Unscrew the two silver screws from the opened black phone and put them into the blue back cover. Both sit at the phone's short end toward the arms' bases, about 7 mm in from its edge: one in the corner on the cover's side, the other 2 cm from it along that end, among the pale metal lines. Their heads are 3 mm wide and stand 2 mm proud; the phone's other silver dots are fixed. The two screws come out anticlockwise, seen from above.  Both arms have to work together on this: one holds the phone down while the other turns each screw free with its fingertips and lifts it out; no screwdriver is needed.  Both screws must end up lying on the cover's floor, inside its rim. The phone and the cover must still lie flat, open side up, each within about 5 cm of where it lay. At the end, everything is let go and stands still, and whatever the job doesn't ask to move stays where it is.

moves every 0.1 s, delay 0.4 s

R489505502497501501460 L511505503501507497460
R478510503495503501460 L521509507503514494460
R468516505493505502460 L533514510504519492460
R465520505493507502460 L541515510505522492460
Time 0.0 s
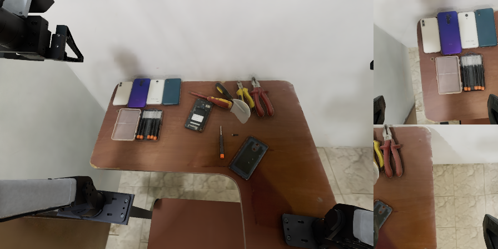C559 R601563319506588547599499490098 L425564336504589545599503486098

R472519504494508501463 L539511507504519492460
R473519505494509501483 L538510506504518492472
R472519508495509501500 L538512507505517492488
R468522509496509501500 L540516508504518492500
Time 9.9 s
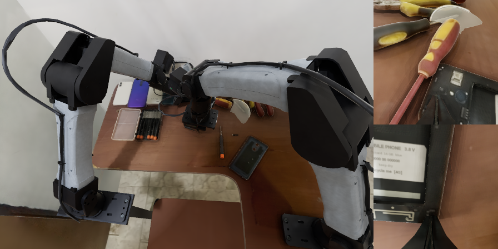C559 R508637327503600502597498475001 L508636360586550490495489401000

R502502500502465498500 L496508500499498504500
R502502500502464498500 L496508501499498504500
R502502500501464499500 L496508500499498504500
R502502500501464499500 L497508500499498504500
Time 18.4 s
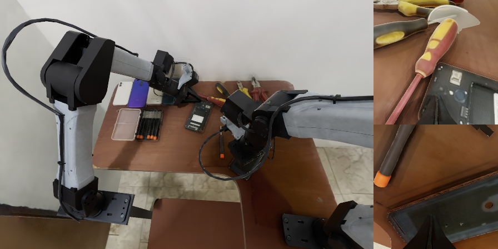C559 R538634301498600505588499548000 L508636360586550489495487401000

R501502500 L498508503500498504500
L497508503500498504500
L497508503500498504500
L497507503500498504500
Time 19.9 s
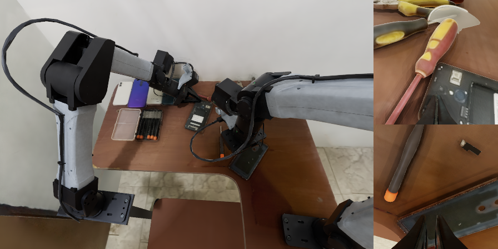C559 R535630306503600500591497542011 L508636360586550489495487401000

R469495529501504501500 L498508503500498504500
R469498526501504501500 L498508503500498504500
R471499522501504501500 L497507503500498504500
R476502512501504501500 L497507503500498504500
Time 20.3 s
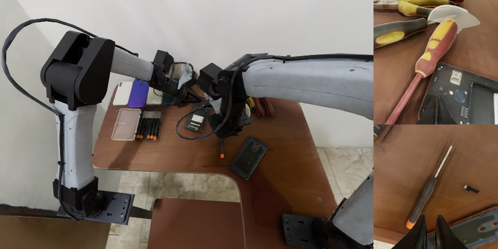C559 R526627318503600501593497537011 L508636360586550489495487401000

R478504505502503501500 L497507503500498504500
R479505501501503501500 L497507503500498504500
R481502500 L497508503500498504500
R483501501502501502500 L498507503500498504500
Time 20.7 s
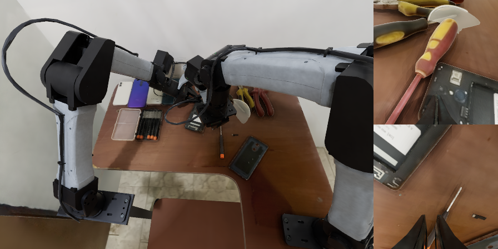C559 R518629327503600500595497532011 L508636360586550489495487401000

R484500500503500503500 L498508503500498504500
R485501498502499502500 L497508503500498504500
R488503494 L497507503500498504500
R490506493 L497507503500498504500
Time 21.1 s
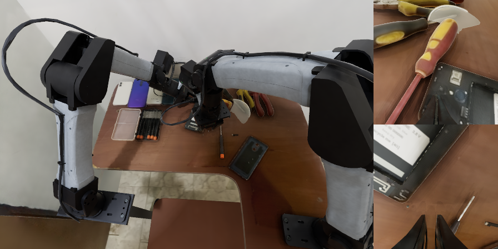C559 R516632327505600499596496528011 L508636360586550489495487401000

R490507494 L498508503500498504500
R492507493 L498507503500498504500
R494506493 L497508503500498504500
R495504493 L497507503500498504500
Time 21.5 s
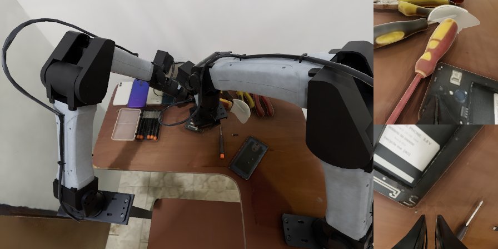C559 R513633327503600501596497527011 L508636360586550489495487401000

R495502494 L497507503500498504500
R495502494 L497508503500498504500
R494502494 L498507503500498504500
R495502495 L498507503500498504500
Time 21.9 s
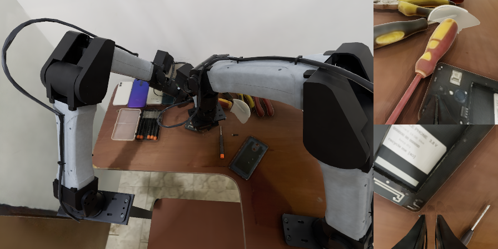C559 R512634327503600501596497527011 L508636360586550489495487401000

R497501497 L497507503500498504500
L497507503500498504500
L497507503500498504500
L498507503500498504500
